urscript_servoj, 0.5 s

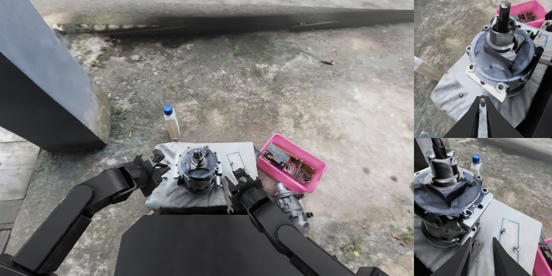R joints 11 21 43 -97 -5 -13 15, 402 -58 359, 76 42 -49, 53 -84 11, 26. L joints -10 -30 -18 101 13 -31 -30, 420 150 386, 50 -55 -67, -80 -59 -11, 8. Torso joints 240. Base. Camera 217 25 934, 50 -1 -87, 0 -100 1
servoj([0.2002, 0.3737, 0.7436, -1.6995, -0.0856, -0.2265, 0.2621]) # right
rq_move(189) # right
servoj([-0.1673, -0.5196, -0.3057, 1.7683, 0.2284, -0.5398, -0.5208]) # left
rq_move(234) # left
set_torso([0.240])
set_base([0.000, 0.000, 0.0000])

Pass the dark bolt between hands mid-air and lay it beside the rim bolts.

servoj([0.2883, 0.0828, 0.6275, -1.5233, -0.0793, -0.4762, 0.3308]) # right
rq_move(186) # right
servoj([-0.2501, -0.2809, -0.2323, 1.6325, 0.1675, -0.1962, -0.7898]) # left
rq_move(255) # left
set_base([0.000, 0.000, 0.0001])
